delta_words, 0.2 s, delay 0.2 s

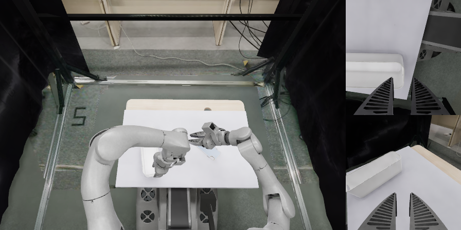R 113 1156 485, -65 71 28, 50 12 86, 31. L -75 1172 311, -29 96 -1, 15 3 -99, 43. Camera 1314, 1 88 48, 100 -1 0

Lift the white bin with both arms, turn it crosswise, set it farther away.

R left 2 up 1 away 6 tipaway 0 close 1 L near 1 tipaway 1 tipleft 3 close 1
